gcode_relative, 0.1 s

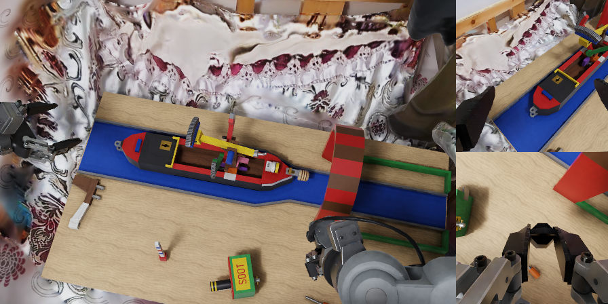R 343 -107 291, 35 5 -93, 35 -93 8, 24. L 560 375 376, 51 -70 -50, -79 -61 6, 91. Camera 106 59 1290, 40 1 -92, 3 -100 0

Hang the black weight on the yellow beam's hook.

T1 G91 G1 X6.7 Y10.8 Z7.1 A-0.7 B0.9 C3.6 S0.0
T2 G91 G1 X0.0 Y0.0 Z0.0 A0.0 B0.0 C0.0 S90.8
